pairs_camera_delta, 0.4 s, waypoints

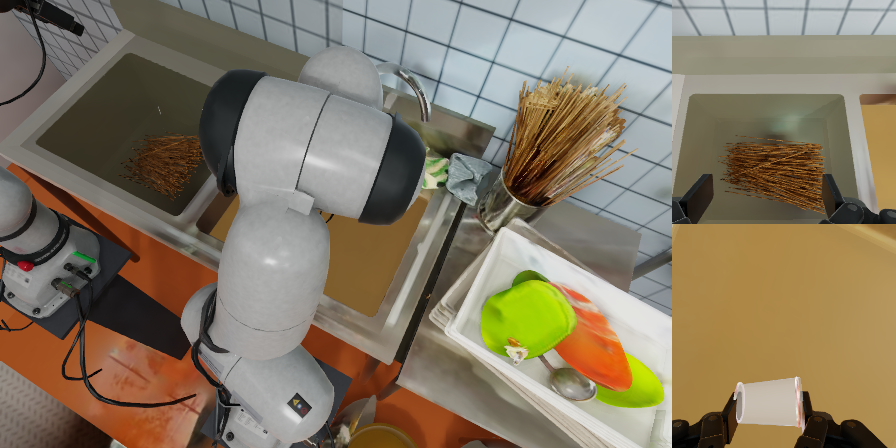R -3 -61 1074, 4 53 85, -9 85 -52, 53. L -533 -392 817, 24 2 97, 88 42 -23, 90. Camera 1208, 0 -45 -90

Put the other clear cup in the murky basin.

R: position x=-72 y=+16 z=+153 rotation rx=-3.0 ry=+5.1 rz=+18.5 grip=-40
